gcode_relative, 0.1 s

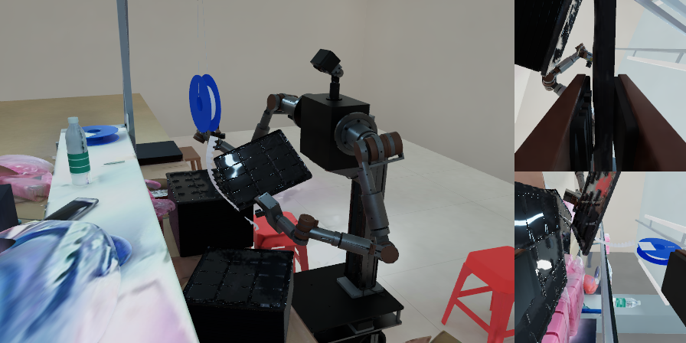R 384 -373 1148, 2 100 0, -2 0 100, 71. L 373 187 1050, 19 -97 16, 38 22 90, 10. Camera 950 1734 1774, -32 -88 -34, -94 35 0

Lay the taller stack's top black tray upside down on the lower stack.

T1 G91 G1 X0.0 Y0.0 Z0.0 A0.0 B0.0 C0.0 S72.0
T2 G91 G1 X-13.3 Y25.1 Z-8.0 A0.0 B1.0 C1.7 S0.0
